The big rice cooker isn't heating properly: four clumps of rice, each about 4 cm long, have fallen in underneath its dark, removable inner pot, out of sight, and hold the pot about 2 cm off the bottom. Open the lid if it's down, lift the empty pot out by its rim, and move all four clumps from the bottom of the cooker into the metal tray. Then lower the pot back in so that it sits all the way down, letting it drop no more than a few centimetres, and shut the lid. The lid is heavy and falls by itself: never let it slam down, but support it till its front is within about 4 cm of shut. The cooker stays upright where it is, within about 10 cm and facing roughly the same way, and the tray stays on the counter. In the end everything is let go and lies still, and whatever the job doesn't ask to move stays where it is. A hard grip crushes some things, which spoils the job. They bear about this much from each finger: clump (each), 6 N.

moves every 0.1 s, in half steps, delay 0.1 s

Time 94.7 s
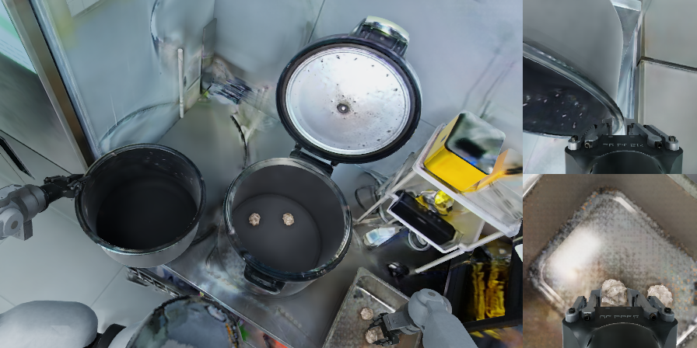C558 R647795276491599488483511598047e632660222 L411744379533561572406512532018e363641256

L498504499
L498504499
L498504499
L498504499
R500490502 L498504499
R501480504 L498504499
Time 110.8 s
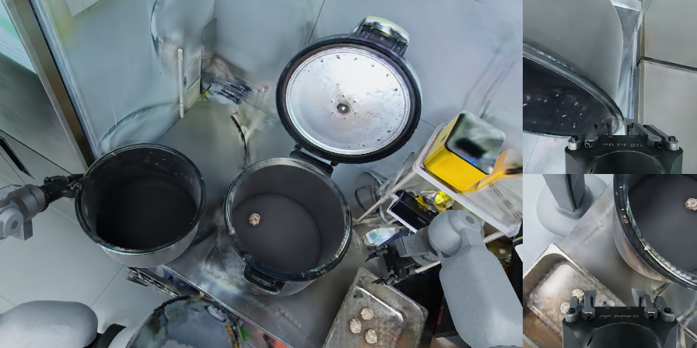C558 R615719314482598498487499599055e613622231 L411744379533561572406512532018e363641256

R420446569 L498504499
R405464574e444452575 L498504499
R397494576498500500500e442460586 L498504499
R401514577 L498504499
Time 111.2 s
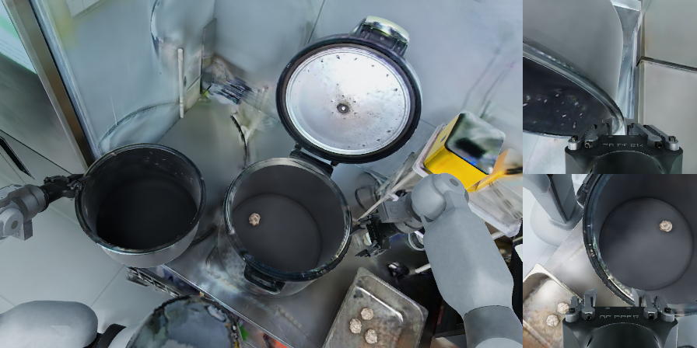C558 R596711328481598499487499599055e603613245 L411744379533561572406512532018e363641256

R407544576497500503500 L498504499
R410560577499500504500 L498504499
R417580575 L498504499
R419586575497500503500 L498504499
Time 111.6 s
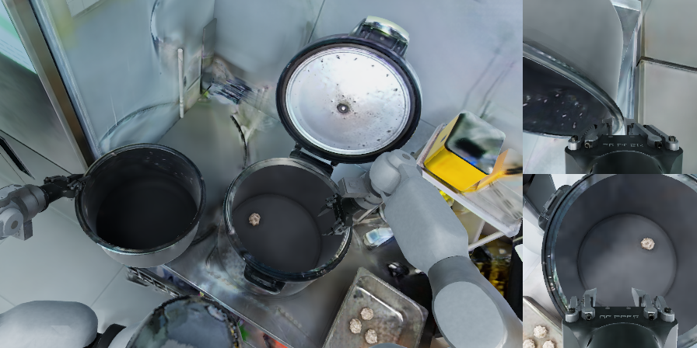C558 R578721344478598499488499599055e596613264 L411744379533561572406512532018e363641256

R421594574 L498504499
R426596575499500502500 L498504499
R425598572e484564603 L498504499
R428600569499500502500e488576597 L498504499
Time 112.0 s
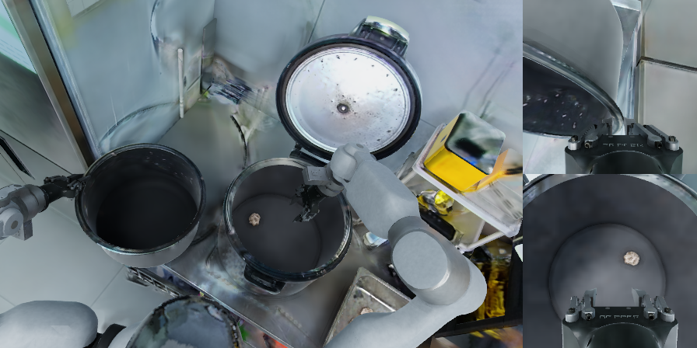C558 R563740360477597498489499599055e591621284 L411744379533561572406512532018e363641256

R432604558 L498504499
R441608547 L498504499
R455600525499500502500 L498504499
R465592510e510572543 L498504499
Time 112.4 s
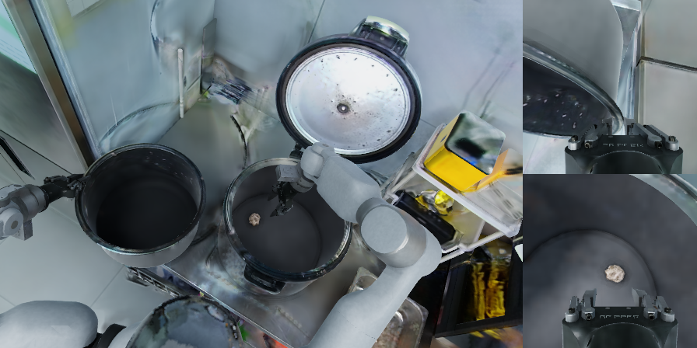C558 R551760369475597498488499599055e588634299 L411744379533561572406512532018e363641256

R480564503e522558523 L498504499
R483542498 L498504499
R494518501 L498504499
R500508498 L498504499
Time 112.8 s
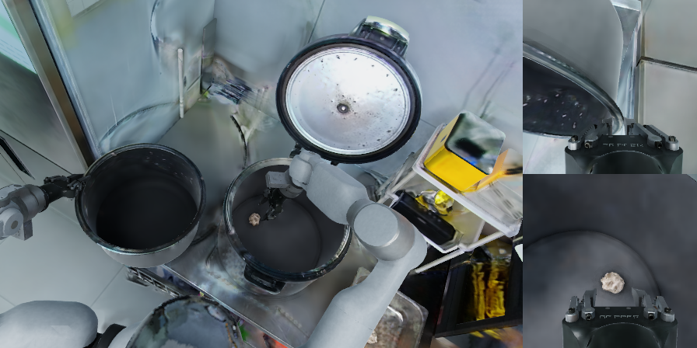C558 R548769369474597497488500599055e590642303 L411744379533561572406512532018e363641256

L498504499
L498504499
L498504499
L498504499
L498504499
L498504499
L498504499
L498504499
L498504499
L498504499
L498504499
R496512501 L498504499
R494522499 L498504499
R491542498 L498504499
